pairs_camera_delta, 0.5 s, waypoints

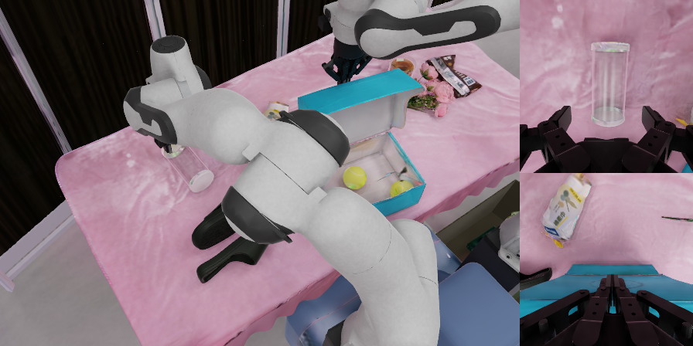R 206 -224 1259, 1 57 82, 92 -32 21, 2. L -196 -82 1319, -3 56 83, 78 -51 37, 85. Camera 1213, 0 -55 -84

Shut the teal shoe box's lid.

R: position x=+36 y=+75 z=-47 rotation rx=+0.9 ry=+0.5 rz=+1.0 grip=-1 | L: position x=+4 y=-2 z=+0 rotation rx=+0.5 ry=+2.1 rz=-0.1 grip=+1
